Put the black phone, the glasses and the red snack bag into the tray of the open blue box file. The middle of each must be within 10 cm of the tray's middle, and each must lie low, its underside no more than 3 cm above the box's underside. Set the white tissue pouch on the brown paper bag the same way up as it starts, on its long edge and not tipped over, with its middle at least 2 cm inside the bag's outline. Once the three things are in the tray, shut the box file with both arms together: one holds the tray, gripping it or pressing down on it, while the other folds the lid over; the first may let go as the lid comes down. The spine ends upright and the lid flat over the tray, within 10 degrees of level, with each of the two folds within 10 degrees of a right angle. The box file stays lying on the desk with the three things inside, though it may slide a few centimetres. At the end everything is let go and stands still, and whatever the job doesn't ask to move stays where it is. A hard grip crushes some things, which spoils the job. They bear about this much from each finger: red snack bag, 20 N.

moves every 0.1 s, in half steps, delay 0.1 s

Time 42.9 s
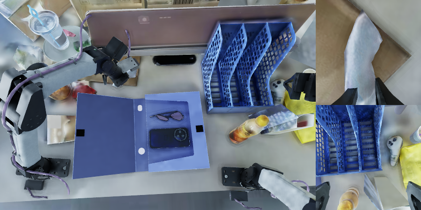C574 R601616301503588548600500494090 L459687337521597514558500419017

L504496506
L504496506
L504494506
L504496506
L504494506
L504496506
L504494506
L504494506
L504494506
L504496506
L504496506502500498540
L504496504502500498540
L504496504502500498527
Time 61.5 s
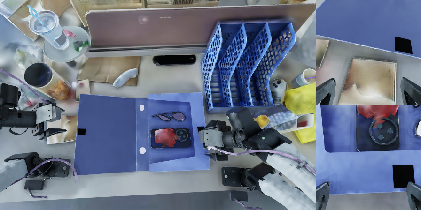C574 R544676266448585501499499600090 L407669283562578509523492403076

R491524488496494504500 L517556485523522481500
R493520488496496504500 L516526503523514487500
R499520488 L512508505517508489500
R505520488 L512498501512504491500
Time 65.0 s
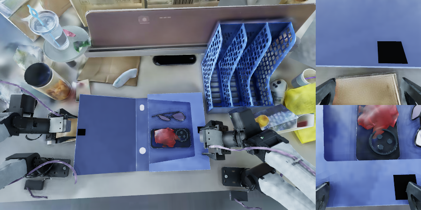C574 R542677266436576500499499600090 L418677280570571506506502400076

R523538487499496484500 L572438498495492490500
R523538487499498484500 L570422498495492490500
R525536487499498484500 L580404498496492492500
R525538487499498484500 L588396495498492492500
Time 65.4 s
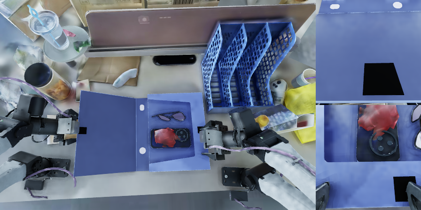C574 R541677266435576499498499600090 L430668277573568503503501400076

R525538487499498482500 L602398489496492494500
R525538485499498482500 L610400490498490494500
R525538487499498482500 L624408496500488494500
R525538487499498482500 L634414501502486492500
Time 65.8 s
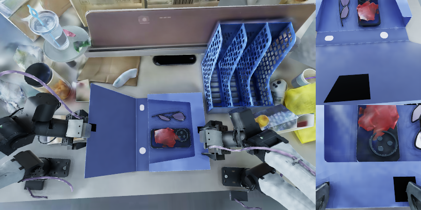C574 R541677266435576499498499600090 L448653271574567496496498400076

R525540485497498482500 L642432505504484492500
R525538487499498482500 L651440506505482490500
R525538487499498482500 L657456506507480490500
R525538487499498482500 L663468506507482488500
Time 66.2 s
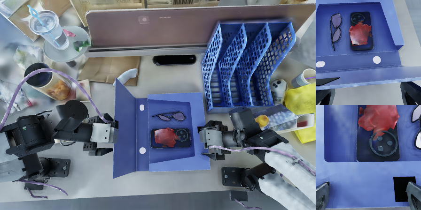C574 R541677266435576499498499600090 L467649266572569494496495400076

R525538487499498482500 L659490506509482486500
R525538487499498482500 L653504506509484484500
R525538487499498482500 L635516513509486484500
R525538487499498482500 L625518522509486482500
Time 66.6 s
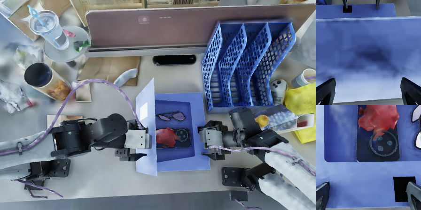C574 R541677266435576499498499600090 L492656262570571496499496400076

R525538487499498482500 L612514526509488480500
R525538487499498482500 L601512525509490482500
R525538487499498482500 L591512519507492482500
R525538487499498482500 L585516518507494484500
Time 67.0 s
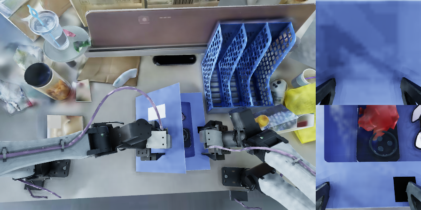C574 R541677266435576499498499600090 L504663264571570498501496400076

R525538487499498482500 L577524516507494486500
R525538487499498482500 L571530516507494488500
R525538485497498482500 L559552511506496492500
R527538485497498482500 L548574507
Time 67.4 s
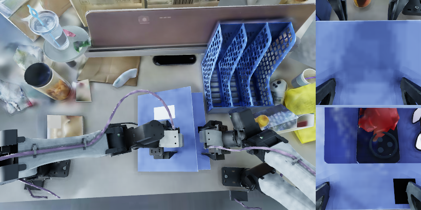C574 R541677266435576499497499600090 L515666266575566501502498400076

R527538485497498482500 L532580506
R527538485497500482500 L518582505
R527538485497500482500 L504580504500496508500
R527538485497500480500 L496582502499496512500
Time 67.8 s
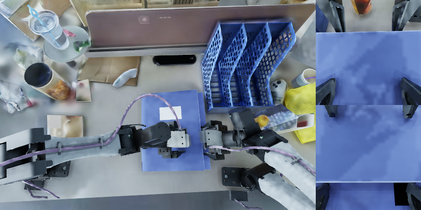C574 R541677266435576499497498600090 L522671266580560501502500400076

R527540485497500480500 L488578501499496514500
R527540485497500480500 L482574499499496518500
R527540485497500480500 L478570499497496520500
R527540485497498480500 L476570499497496522500
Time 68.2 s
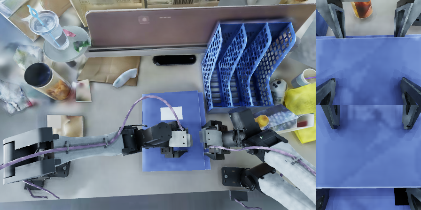C574 R541677266435576499498499600090 L525672267582558502502500400076

R527538485497498480500 L476570499497496522500
R527538485497498482500 L476570497497496522500
R527538485499498482500 L476568497497496522500
R527538485497498482500 L474570497497496522500
R527510483497498476500 L472548497499496522500
R525480483499498474500 L468528498499496522500
R543474486500498460500 L444496495497496524500
R555472487498500454500 L420466494497496526500
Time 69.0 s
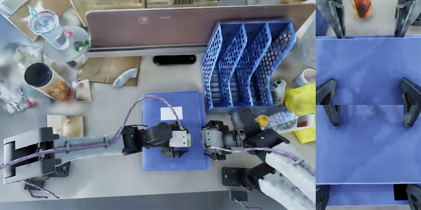C574 R543676266440580500497497600090 L524672267581559502502500400076

R563500487494502452500 L375456490498496536500
R567528478492500452500 L351444492500496538500
R551552477490498466500 L331452493502498540500
R529560480493496478500 L318472499504498546500
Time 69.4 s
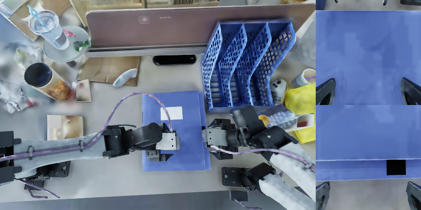C574 R549674267456590503499496600090 L507666263570572499502497400076

R499554482494496500500 L312510506505498550500
R475540487497496518500 L312532506505498552500
R472520495499498520500 L346562504504500548500
R474506497499498516500 L382576504506500542500
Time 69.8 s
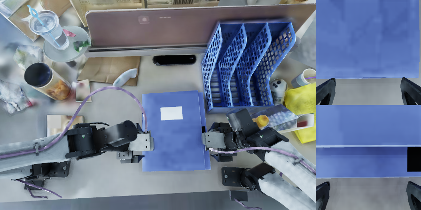C574 R551682265459591500498499600090 L481665262552585499504496400076

R482500497499498510500 L442588509506502532500
R489500491496498506500 L483594513507500524500
R491502488494498506500 L533574516507500514500
R491502488494498506500 L563550517508500506500
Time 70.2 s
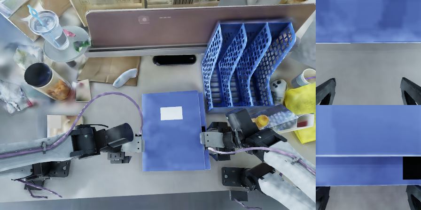C574 R549682266456590501497497600090 L470682262533594497504496400076

R491502488494498506500 L583510518510500495500
R491502488494498506500 L595484517509500487500
R491502488494498506500 L585478516509498489500
R491502488494498504500 L573484514508496494500
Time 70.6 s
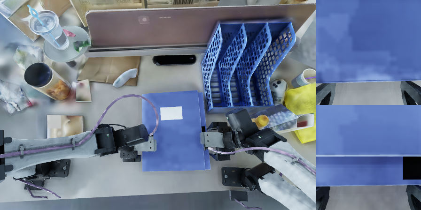C574 R549682266456590501497497600090 L480684262532595498503497400076

R491500490494498504500 L575486512508498494500
R492498492496498504500 L589476513507498486500
R492496492496498506500 L589472513507498482500
R492496492496498506500 L585472514509498480500
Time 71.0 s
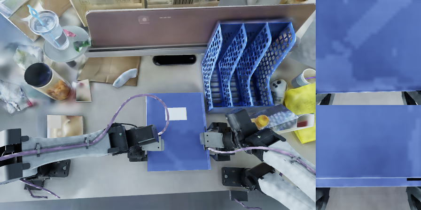C574 R550683265456590500497498600090 L485685263526596497503496400076

R492496492496498506500 L571474512509498482500
R490494495498498506500 L567474513509498478500
R490494495498498506500 L567474515509498474500
R490494495498498506500 L569474514509498472500
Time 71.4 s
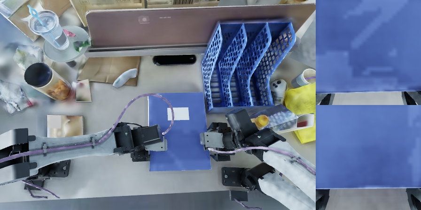C574 R550683265456590500498499600090 L486685263523597497503496400076

R490494495498498506500 L569474514509498474500
R490494495498498506500 L569474514509498474500
R490494495498498506500 L569474514509498474500
R490494495498498506500 L569474514509498472500
R492496494498498506500 L569474514509498472500
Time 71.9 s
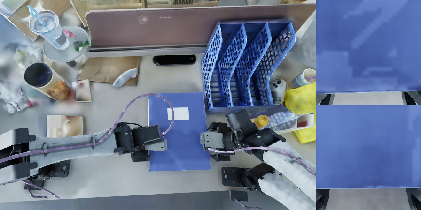C574 R550683265456590500497499600090 L486685263523597497504496400076

R490494495498498506500 L547474512509498472500
R490494495498498506500 L524476509509498472500
R506488498498498494500 L488460505509498472500
R522482501499498482500 L456438502509498474500
R532462506501500476500 L436400501507500480500
R539444510503500476500 L430380500505500484500
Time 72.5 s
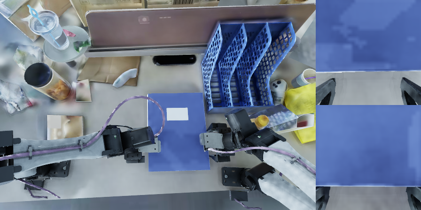C574 R549681264456590497497501600090 L479680261531595499503498400076

R540410506503500478500 L432380504505500490500
R542386498501500480500 L424394504
R544396492499500480500 L434426501
R545422484495502478500 L446446501500502508500
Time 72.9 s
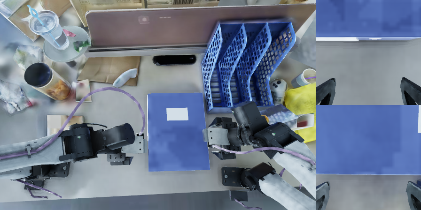C574 R548662268455589503496495600090 L470662261537593501504499400076

R545468476491502476500 L468464504
R541492480491502476500 L484472505
R537502488497502478500 L492478506
R532502496501502482500 L498478508504500496500
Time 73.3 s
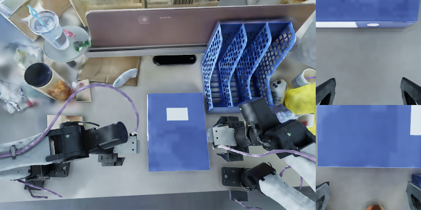C574 R550658265458591499496500600090 L466661260533595499504498400076

R530500502503502484500 L503476510504500494500
R528500505503502484500 L505476510506500492500
R528500505503502484500 L505476510506500492500
R528500505503502484500 L505476510506500492500
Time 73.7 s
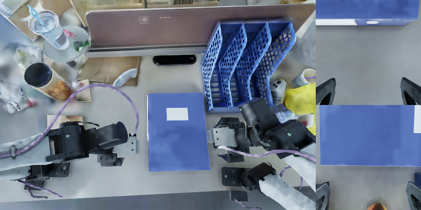C574 R551658264458591498496501600090 L466661260532595499504498400076

R528500507505502484500 L505476510506500492500
R526500507505502484500 L505476510506500492500
R526500507505502484500 L505476510506500492500
R528500507505502484500 L505478510504500494500
R528500507505502484500 L505486510
R528500509505502484500 L504494506
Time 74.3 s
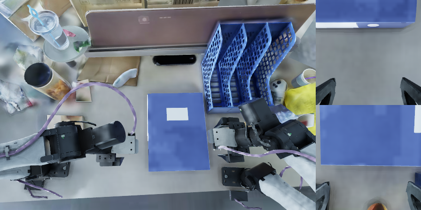C574 R551658264458591497496501600090 L467658261535594500504499400076

R528500507505502484500
R528500507505502484500
R528500507505502484500
R528500507505502484500
R528500507505502484500
R528500507505502484500
R528500507505502484500
R528500507505502484500
R524498507503502486500
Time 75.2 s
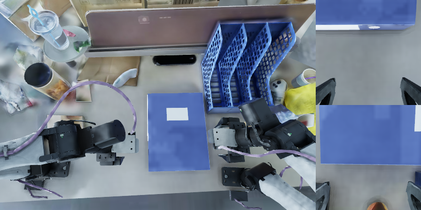C574 R552658264460592498496501600090 L467657261535594500503499400076

R518498507503500490500
R512500505502500494500
R508502502
R506502502
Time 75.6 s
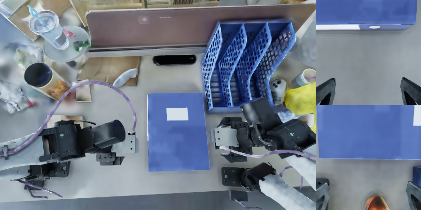C574 R553658265463593499496500600090 L467657261535594501503499400076

R506502502
R506502502
R504502502
R504502504
R504502504
R504502504
R504502504
R504502504
R504502502
R504502502
hold
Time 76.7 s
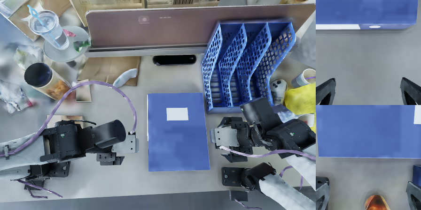C574 R554658265464593499496499600090 L467658261535594501503499400076

hold
hold
hold
hold
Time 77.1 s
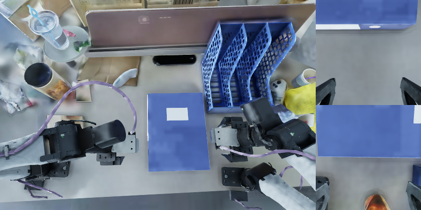C574 R554658265464593499496499600090 L467658261535594501503499400076

done
